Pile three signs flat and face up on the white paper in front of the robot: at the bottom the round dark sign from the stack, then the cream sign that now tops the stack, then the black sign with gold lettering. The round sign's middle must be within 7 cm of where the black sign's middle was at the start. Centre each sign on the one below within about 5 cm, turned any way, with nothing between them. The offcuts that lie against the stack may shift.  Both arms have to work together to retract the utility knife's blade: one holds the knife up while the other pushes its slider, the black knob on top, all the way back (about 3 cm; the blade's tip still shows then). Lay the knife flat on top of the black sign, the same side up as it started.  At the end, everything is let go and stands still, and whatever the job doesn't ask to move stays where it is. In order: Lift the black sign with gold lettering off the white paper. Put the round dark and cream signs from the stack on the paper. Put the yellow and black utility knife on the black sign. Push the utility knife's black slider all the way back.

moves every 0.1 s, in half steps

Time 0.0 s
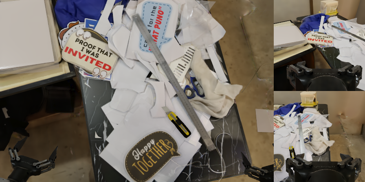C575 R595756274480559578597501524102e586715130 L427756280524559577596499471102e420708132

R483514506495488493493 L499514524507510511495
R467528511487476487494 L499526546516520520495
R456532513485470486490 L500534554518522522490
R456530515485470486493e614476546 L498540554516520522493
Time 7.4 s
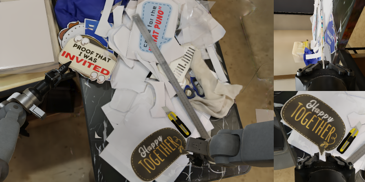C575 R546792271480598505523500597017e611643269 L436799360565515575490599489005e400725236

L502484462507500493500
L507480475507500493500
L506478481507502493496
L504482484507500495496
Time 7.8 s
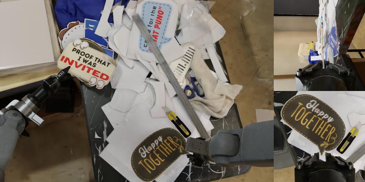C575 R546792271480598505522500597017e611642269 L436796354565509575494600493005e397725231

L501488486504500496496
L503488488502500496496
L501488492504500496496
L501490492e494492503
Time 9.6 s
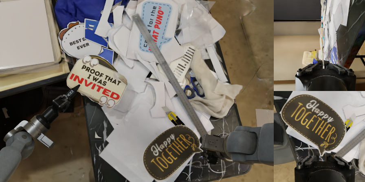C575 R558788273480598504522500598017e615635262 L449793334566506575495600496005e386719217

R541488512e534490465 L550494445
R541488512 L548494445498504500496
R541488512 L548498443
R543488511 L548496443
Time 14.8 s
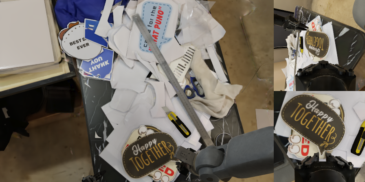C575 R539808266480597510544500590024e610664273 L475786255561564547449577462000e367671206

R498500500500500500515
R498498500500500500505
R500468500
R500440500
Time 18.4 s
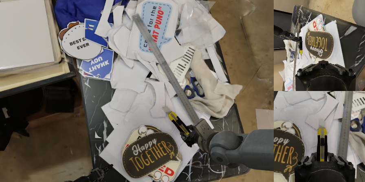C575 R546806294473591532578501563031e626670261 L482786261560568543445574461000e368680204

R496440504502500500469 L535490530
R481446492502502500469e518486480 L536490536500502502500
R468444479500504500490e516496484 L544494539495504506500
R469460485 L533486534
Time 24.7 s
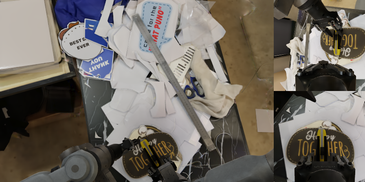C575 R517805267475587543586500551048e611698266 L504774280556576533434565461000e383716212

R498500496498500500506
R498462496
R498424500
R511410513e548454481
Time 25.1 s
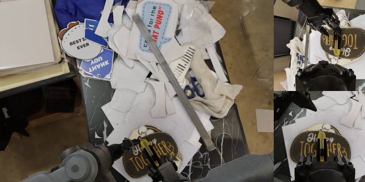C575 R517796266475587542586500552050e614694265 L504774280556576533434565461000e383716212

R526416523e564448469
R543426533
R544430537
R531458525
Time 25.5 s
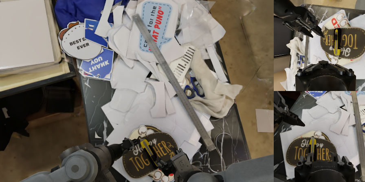C575 R525783272475587542586500551050e625683259 L504774280556576533434565461000e383716212

R509484509
hold
hold
hold
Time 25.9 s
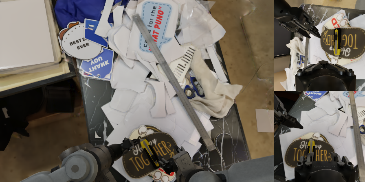C575 R525781273475587542586500551050e627681258 L504774280556576533434565461000e383716212

hold
hold
hold
hold
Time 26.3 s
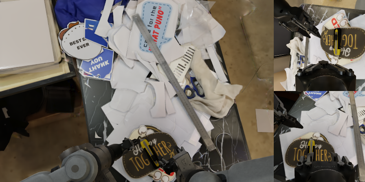C575 R526781273475587542586500551050e627681258 L504774280556576533434565461000e383716212

hold
hold
hold
hold
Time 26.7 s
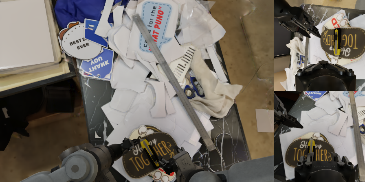C575 R526781273475587542586500551050e627681258 L504774280556576533434565461000e383716212

done
